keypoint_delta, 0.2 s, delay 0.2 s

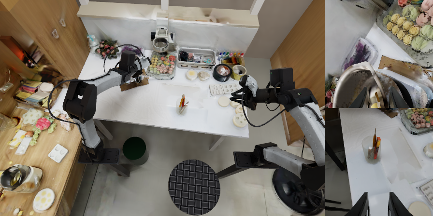R 298 669 399, -75 58 32, 40 0 92, 22. L -156 788 697, 18 57 81, 47 67 -57, 22. Camera 933, -2 89 46, 100 2 0

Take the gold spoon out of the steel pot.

R500500500502500504499500496 L500499501503501498499495503
